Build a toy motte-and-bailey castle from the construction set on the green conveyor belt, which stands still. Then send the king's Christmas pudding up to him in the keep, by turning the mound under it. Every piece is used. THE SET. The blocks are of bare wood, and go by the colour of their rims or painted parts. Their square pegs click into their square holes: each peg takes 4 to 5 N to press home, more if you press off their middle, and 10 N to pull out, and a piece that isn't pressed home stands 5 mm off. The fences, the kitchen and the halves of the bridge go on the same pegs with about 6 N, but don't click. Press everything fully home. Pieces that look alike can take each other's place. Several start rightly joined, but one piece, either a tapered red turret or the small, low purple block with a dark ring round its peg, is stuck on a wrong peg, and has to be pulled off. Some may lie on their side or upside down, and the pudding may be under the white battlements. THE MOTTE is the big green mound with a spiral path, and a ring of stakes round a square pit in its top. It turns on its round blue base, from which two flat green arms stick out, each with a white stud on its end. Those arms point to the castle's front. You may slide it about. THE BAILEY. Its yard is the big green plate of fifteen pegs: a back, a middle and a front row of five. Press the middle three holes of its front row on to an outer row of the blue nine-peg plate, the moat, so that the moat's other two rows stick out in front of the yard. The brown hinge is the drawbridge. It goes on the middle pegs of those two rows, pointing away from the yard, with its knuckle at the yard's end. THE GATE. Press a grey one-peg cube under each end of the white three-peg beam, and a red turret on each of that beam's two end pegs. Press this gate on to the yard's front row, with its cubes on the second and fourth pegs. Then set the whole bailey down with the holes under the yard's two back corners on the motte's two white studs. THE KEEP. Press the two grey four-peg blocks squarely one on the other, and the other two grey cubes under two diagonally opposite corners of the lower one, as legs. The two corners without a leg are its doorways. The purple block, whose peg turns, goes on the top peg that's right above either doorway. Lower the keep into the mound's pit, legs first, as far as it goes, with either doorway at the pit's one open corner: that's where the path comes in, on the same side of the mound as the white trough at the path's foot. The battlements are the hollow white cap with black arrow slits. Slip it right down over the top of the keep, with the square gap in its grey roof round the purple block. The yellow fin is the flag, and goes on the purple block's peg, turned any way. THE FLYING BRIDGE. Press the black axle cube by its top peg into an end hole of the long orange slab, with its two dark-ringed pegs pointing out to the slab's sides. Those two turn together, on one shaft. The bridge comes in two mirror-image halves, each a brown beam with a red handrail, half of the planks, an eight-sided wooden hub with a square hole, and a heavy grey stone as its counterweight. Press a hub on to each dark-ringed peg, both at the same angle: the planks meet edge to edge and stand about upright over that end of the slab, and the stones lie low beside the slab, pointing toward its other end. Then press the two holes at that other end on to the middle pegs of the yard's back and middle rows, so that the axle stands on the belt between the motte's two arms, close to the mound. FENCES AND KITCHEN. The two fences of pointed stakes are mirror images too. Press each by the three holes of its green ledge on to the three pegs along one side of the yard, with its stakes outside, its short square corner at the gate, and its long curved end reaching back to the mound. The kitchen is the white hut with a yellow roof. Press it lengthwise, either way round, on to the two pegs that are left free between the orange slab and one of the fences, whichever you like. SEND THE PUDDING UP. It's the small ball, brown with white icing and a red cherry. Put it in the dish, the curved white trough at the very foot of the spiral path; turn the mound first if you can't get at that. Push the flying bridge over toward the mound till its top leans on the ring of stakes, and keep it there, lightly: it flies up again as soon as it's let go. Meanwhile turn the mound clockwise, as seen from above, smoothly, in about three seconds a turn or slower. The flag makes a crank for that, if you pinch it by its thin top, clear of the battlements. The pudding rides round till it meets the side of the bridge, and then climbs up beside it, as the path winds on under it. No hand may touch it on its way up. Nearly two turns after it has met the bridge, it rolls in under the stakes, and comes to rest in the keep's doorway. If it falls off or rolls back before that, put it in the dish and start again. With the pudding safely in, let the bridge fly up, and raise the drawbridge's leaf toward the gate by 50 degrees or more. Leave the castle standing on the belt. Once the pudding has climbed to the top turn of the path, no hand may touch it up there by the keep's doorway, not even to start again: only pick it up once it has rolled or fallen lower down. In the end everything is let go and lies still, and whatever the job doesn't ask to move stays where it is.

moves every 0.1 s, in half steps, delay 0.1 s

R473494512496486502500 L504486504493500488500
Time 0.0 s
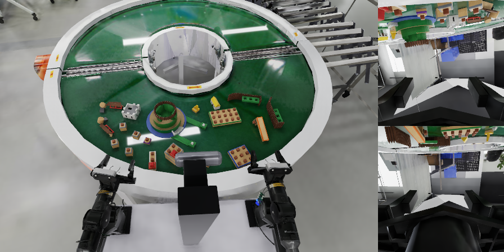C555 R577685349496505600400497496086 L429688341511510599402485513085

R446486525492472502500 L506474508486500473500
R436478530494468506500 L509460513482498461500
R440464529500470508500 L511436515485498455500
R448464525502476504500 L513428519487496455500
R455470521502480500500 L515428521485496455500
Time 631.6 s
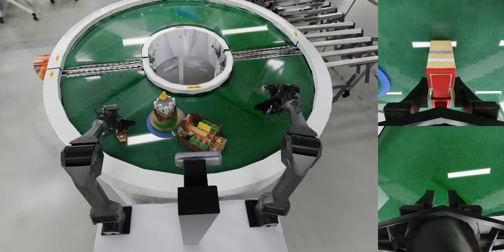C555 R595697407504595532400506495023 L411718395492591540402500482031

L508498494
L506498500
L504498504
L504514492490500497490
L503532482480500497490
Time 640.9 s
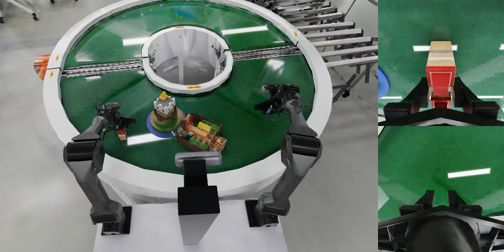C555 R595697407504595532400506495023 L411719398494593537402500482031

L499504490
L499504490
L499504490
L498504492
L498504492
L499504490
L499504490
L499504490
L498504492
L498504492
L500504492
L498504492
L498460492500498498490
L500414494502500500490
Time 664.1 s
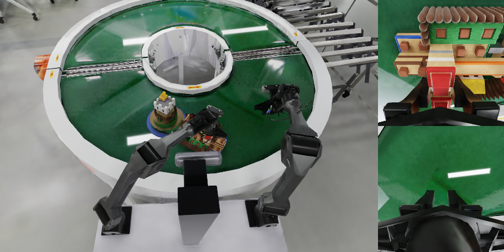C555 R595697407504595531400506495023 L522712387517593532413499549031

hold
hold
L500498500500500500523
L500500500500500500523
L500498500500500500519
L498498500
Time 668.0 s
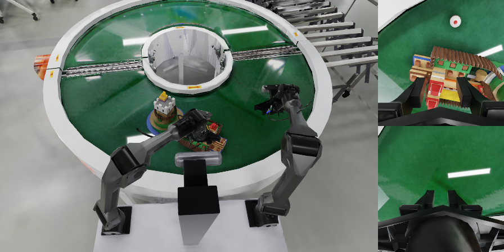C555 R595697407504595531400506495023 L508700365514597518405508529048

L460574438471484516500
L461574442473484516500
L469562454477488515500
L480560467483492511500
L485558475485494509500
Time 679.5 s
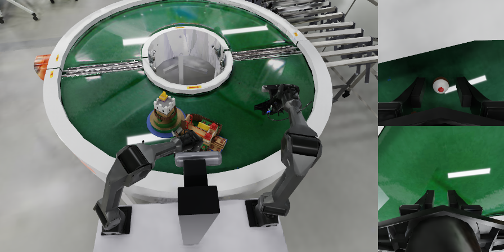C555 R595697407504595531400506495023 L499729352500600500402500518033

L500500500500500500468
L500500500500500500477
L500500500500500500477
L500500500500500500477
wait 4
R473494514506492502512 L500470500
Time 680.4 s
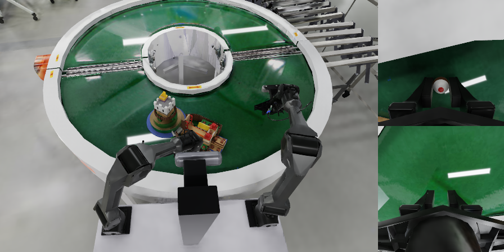C555 R595697407504595531400506495023 L500729352500600500402500518024

R446490529512484505512 L500440502502500498490
R430486540516480507506 L504418502
R419482545520478507500 L501406512511500489490
R417480545520478507500 L499408520515500483490
R417480543520478507500 L497414524517500479490
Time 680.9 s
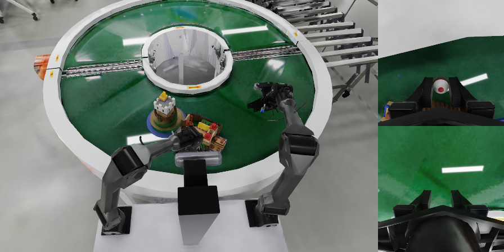C555 R584695412498593538401504484035 L500719353503600502402503518024

R416478541520478509500 L490430533521500479490
R414478541522478509500 L486446541523500481490
R416476539522480509500 L487458547525502479490
R414472537522480509500 L485466555527502480490
R412470535522480509500 L482472561529502480490
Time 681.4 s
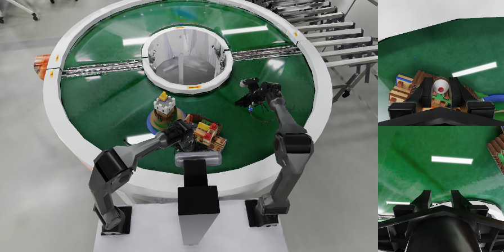C555 R566693419486588546405502468035 L497708360516597516403513520024

R412468533522480509500 L484476563529502482490
R410466529521482511500 L480480567531502482490
R408464529523482511500 L478482569535502482490
R410464527523482511500 L478482569535502484490
R410462525523482513500 L476482571537502484490
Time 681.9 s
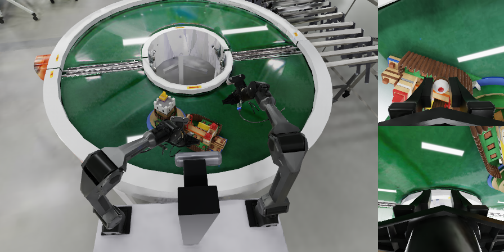C555 R548690423475582552411502455035 L491707370525592531404518523024

R411458521523484513500 L474482571539502486490
R415458519521486513500 L474482567537502486490
R437462516517490511500 L485480553531502490490
R447464515517492511500 L487478547529502490490
R453464513515494511500 L489478543527500490490
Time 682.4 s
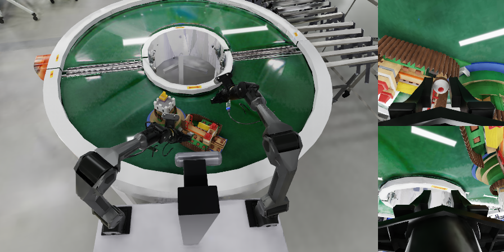C555 R534687424466577555416501446035 L484709378528586543405518526024

R455464513515494511500 L490478541527502492490
R459464514515496511500 L492476540525500491490
R465466514515498511500 L496474536523502491490
R469466514514498509500 L500474534523502491490
R471466512514498509500 L500474532520502493490
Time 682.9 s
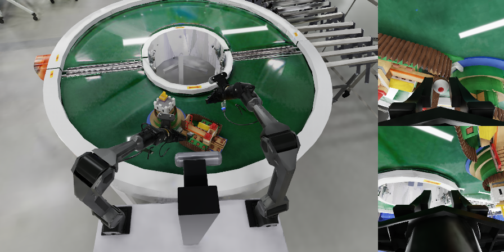C555 R528685424462574556418501442035 L480710381530582550406516529024

R473468512512498509500 L502474532521500491490
R473466512514498509500 L500472532521500491490
R475466513513500511500 L502472532521500491490
R481468513512500509500 L506472528519500491490
R487470511510502509500 L508470527516500493490
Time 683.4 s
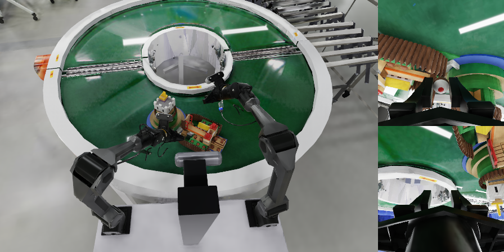C555 R524684424459572556420502440035 L478710383530579553406516529024

R489470511510502509500 L511470525514500493490
R491472512510502509500 L511470525514500493490
R491472512510502509500 L513470523513500491490
R491472512510502507500 L513470523513500491490
R493472512510502507500 L513470523513500491490
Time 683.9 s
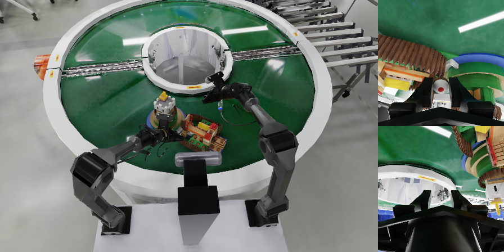C555 R523684424459572556420501440035 L478710383530579554406515531024

R493472512510502507500 L511470523513498491490
R493472512510502507500 L511470523513498491490
R493472512510502507500 L511470523513498491490
R493472512510502507500 L511470523513498491490
R493472512510502507500 L511470525515498491490
R493474510508502506500 L511470525513498491490
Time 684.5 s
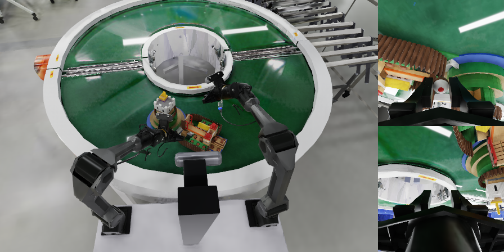C555 R523683425459571558420502440035 L478710383530579553406515530024

R494480506506502504500 L511470523513498491490
R496488502 L513470523515500491490
R498490502 L513470523513500491490
R500492502 L513470523513500491490
R500492502 L511470523515500491490
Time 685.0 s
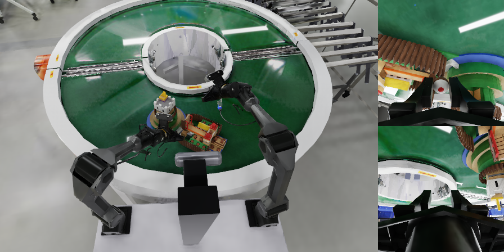C555 R522682426458569559420502440035 L478710383530579553406515531024

R500492502 L511470523515498491490
R500492502 L511470523513498491490
R500492502 L513470525513498491490
R500492502 L513470525512500493490
R500492502 L513470525513498491490
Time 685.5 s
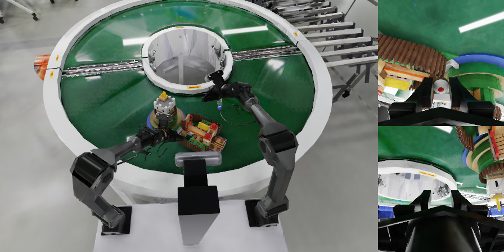C555 R522682426458569559420502441035 L478710383530579553406515530024

R500494500 L513470525515498491490
R500494500 L513470525513498491490
R500496500 L513470523513500491490
R500496500 L513470523514500493490
R500496498 L513470523514500493490
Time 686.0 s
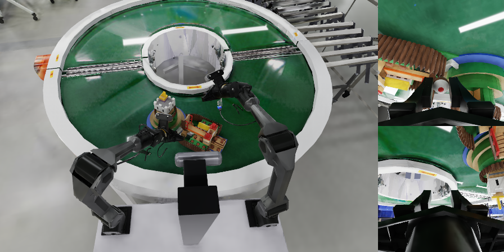C555 R522682426458569559419502441035 L477710383530579554406515530024

L513470523513498491490
R500496498 L513470525513500491490
L513470523513500491490
L513470523513500491490
L513470523513498491490
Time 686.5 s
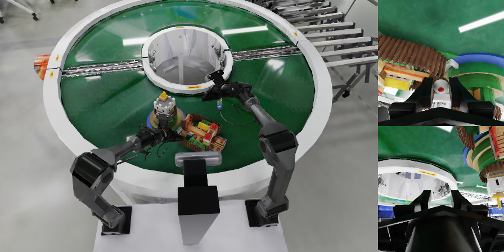C555 R522682426458569559419502441035 L477710383530579554406515531024

L513470523513498491490
L513470523513498491490
L513470523513498491490
L513470525513500491490
L513470525513500491490
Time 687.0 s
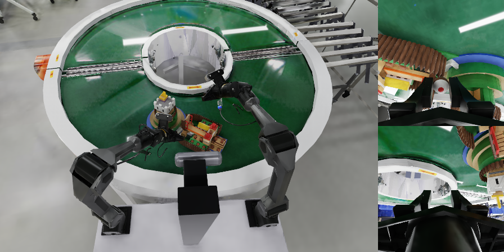C555 R522681426458568560419502441035 L477710383530579554406515530024

L516454531519498489490
L518438539523496485490
L518440539523496485490
L518446537521498485490
L515470525513500491490
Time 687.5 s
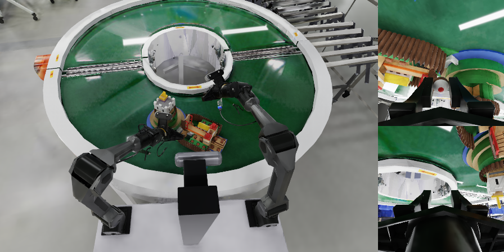C555 R522681426458568560419502441035 L477709384530577556406516530024

L511488513506502496490
L511486515508502496490
L511484517508500494490
L511482519510500493490
L511482519510500493490
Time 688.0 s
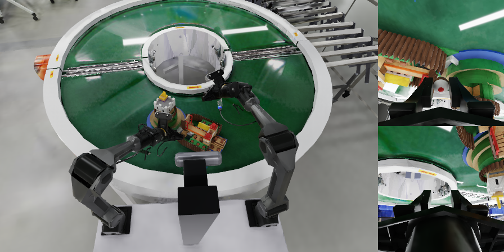C555 R522681426458568560419502441035 L477709384530578555406516530024

L511482519510500493490
L513480521510500493490
L513478521510500493490
L513480521510500493490
L513480521510500493490
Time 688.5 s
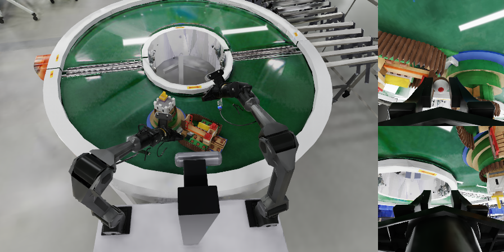C555 R522681426458568560419502441035 L477709384530578555406515530024

L513478521510500493490
L513478521510498493490
L513480521510498493490
L511480523510498493490
L513478521510500493490
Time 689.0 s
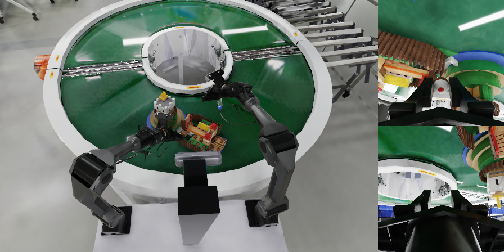C555 R522681426458568560419502441035 L477709384530578555406515530024

L513478521510500493490
L516472529513500491490
L520468537517500489490
L520468535517500489490
L518468535515500489490
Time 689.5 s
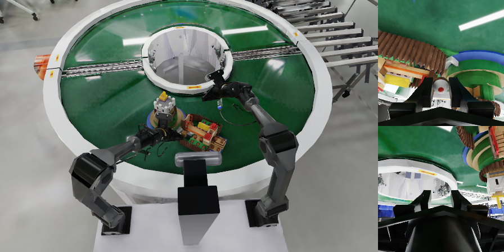C555 R522681426458568560419502441035 L477709384530578555406515530024

L515474523513500491490
L511480515508500494490
L509482515508498494490
L509480517508498494490
L509480519510498493490
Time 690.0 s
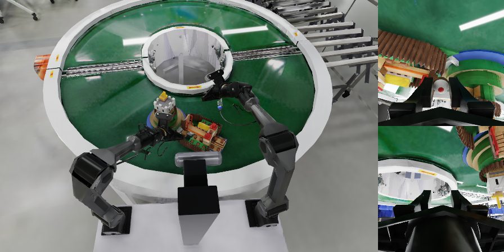C555 R522681426458568560419502441035 L477709384531578555406516530024

L511478519510500493490
L513478519510500493490
L513476519510500493490
L513476521510500493490
L513476521510500493490
L513476519510500493490
L513476521510498493490
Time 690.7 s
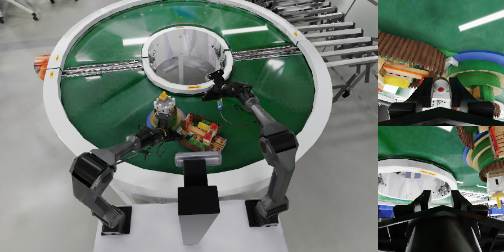C555 R522681426458568560419502441035 L477710384530578555406515530024

L511476521510498493490
L513476521510500493490
L513476519510500493490
L513476519510500493490
L518466527515500489490
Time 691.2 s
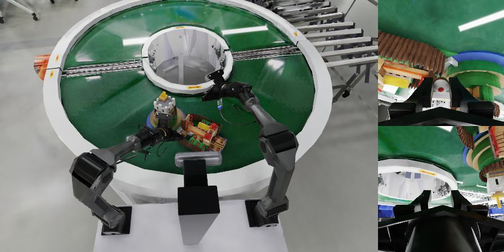C555 R522681426458568560419502441035 L477710384530578555406515530024

L524454533519500485490
L522456533519500485490
L520458533517498487490
L513470523512498493490
L507482516508498496490
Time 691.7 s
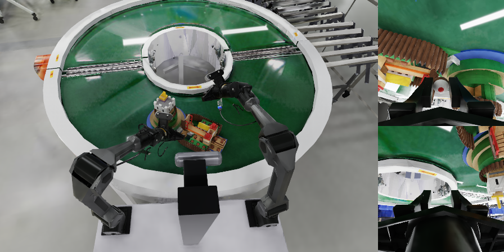C555 R522681426458568560419502441035 L478709385531577555406517530024

L507482516508500496490
L509480517508500494490
L513478519510500493490
L513478519510500493490
L513478519510500493490
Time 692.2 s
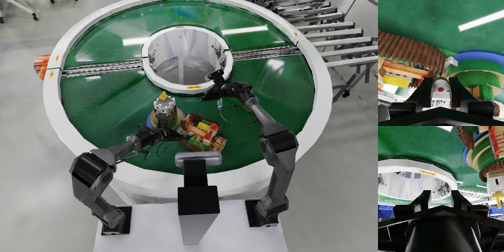C555 R522681426458568560419502441035 L477709384530578555406515530024

L513478519510500493490
L513478519510500493490
L513478519510500493490
L511478519510500493490
L509482515508500494490
L507486510506500496490
L505488510
L506488508
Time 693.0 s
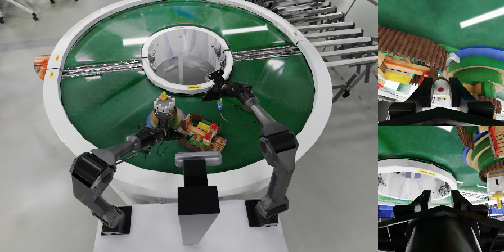C555 R522681426458568560419502441035 L478708385532576557406516531024

L506488508
L506488508
L506488508
L506488508
L506488508
L506488508
L506488508
L504490508
L504494506
L502496502
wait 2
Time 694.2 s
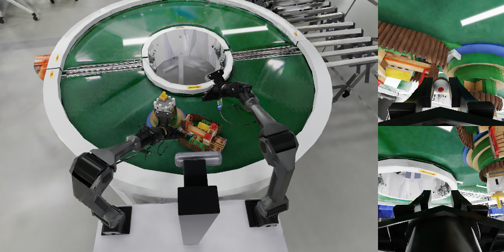C555 R522681426458568560419502441035 L479707386532575558406517531024

R470494496504494504500 L479506513510500501490
R440490493508488506500 L459512524520500501490
R422486492512486509500 L442518529526500501490
R412488489512484509500 L433520524528498506490
R410490491511484511500 L431516520530498506490
R416492493510484509500 L435514516530500508490
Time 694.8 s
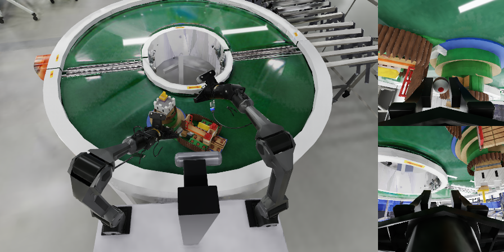C555 R510679423450563560424502435035 L470709391532566568406512532024

R414490491511486511500 L433508510530498508490
R412488489511486511500 L434504504532498508490
R414486489511486511500 L436504500530498508490
R414488489511488511500 L456500499522498505490
R416488491509488511500 L478496501512500503490
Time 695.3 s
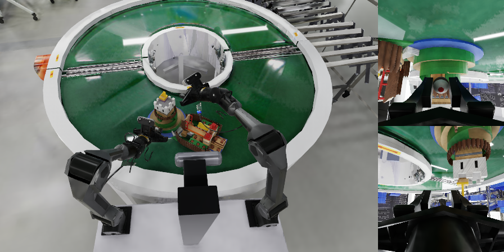C555 R492677420440555558431502427035 L457711392528553580405502532024

R422488492510490509500 L492498500506502502490
R442490495508492506500 L496502500
R454494505506496506500 L496502498
R461496514506498506500 L494502498
R465498518504498504500 L494502498
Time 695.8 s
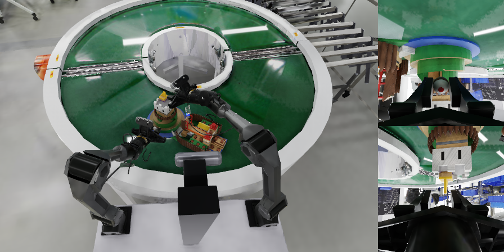C555 R478677419434550556436503423035 L456710392528551581406500533024

R469498514504498504500 L494504498
R475496513 L496502498
R479494509 L496502498
R481492509 L496502498
R481490509504500502500 L494502500
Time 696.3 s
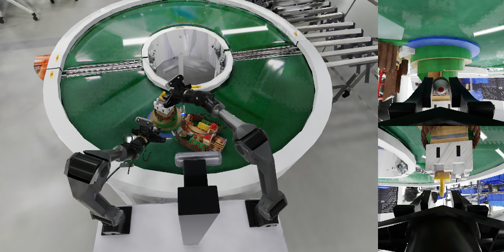C555 R472679421433549556437502422035 L456710392528551581406500533024

R482492507 L494502500
R486492505 L494502500
R492490504 L496502498
R498488504 L496502498
R500486504 L494502500
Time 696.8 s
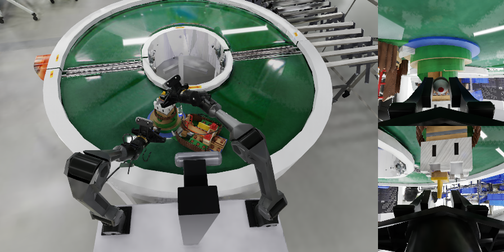C555 R470680422433549556437502422035 L456710392528551581406500533024

R500486504 L494502500
R500486502 L494502500
R500486502 L496502498
R500486502 L496502498
R500486502 L496502498
R500486502 L494502500
R500486502 L494502500
R500486502 L494502500
R500486502 L496502500
R500486502 L496504498
R500490502 L496502498
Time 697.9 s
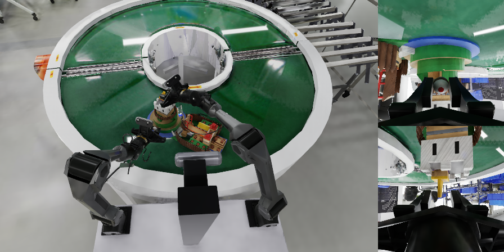C555 R470679422433548556437502422035 L456710392528550582406500533024

R500494500 L496502498
L496502500
L496502500
L496502500
R498510504 L496502500
R496520506498498500500 L496502500
R494526508 L496502500
R494522508498500500500 L498502498
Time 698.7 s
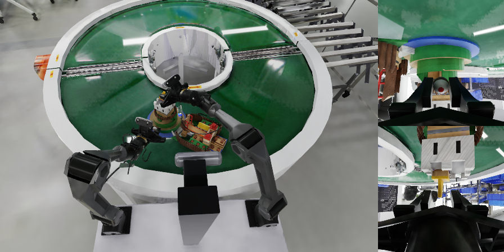C555 R469680422433548556437503422035 L456710392528550582406500533024

R493514512 L498504498
R489506511
R487504511
R487506511
R487506509 L496502500
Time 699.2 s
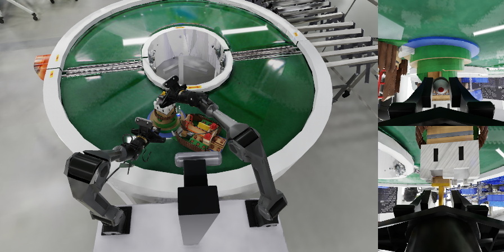C555 R468683425433549556437503422035 L456710392528550582406500533024

R492504504
R496502500
hold
R498498498
hold
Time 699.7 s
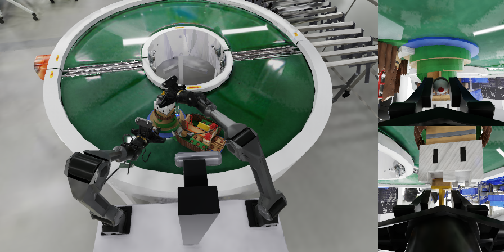C555 R466684425433549556437502422035 L456710392528550582406499533024

hold
R498496498
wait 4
R500498500500498500465
R500498500500498500465
R500500500500500500480
hold
hold
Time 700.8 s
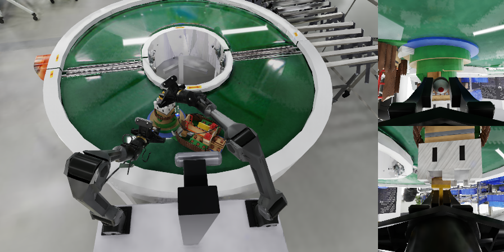C555 R466684425433549555438502422005 L456710392528550582406499533024

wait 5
R502500502500512500496
R502498502500524500496
R500496500500532502496
R500498500500534502496
R500500500500534502496
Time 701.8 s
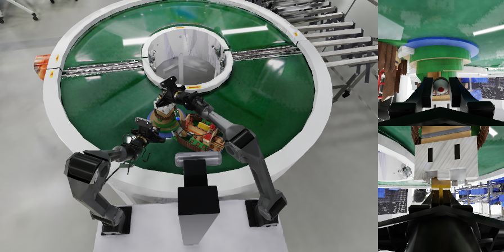C555 R467684426440549563428501431005 L456710392528550582406499533024

R502500500500536500496
R502500500500536500496
R504500502502536500496
R504500502502538498496
R506500502502538498496
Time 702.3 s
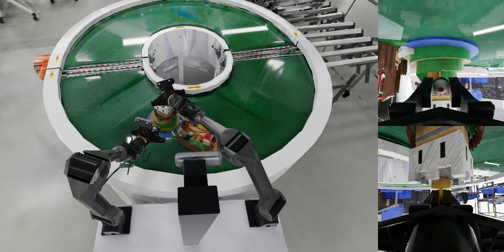C555 R468684425458549576413500451005 L456710392528550582406499533024

R506498502502526496496
R506498502504514496496
R504498502504506494496
R506500502504504494496
R508498504504504494496
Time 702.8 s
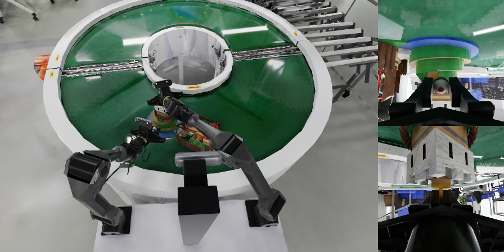C555 R467684425467549580407499462005 L456710392528550582406499533024

R508498504504504494496
R508498504504504494496
R508498504504504494496
R508500504504504494496
R508500504504504494496
R508498504504504494496
R508498504504502494496
